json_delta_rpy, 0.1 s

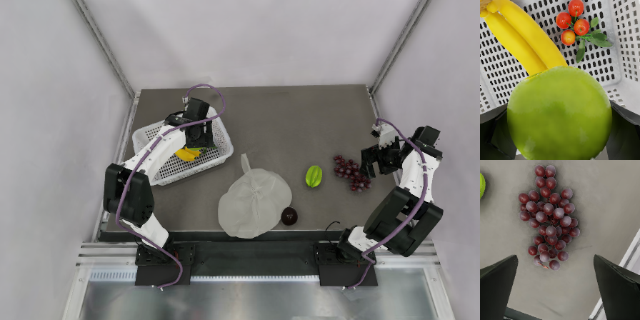R 274 -419 132, 56 25 -79, 39 -92 -1, 86. L 370 210 139, 53 15 -84, 12 -99 -10, 78. Camera -163 18 963, 49 3 -87, 0 -100 -3

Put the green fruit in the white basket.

{"right": {"grip": 1.00}, "left": {"position": {"x": 11.9, "y": 1.5, "z": -6.8}, "rotation": {"roll": -0.1, "pitch": -0.8, "yaw": 1.0}, "grip": 0.43}}
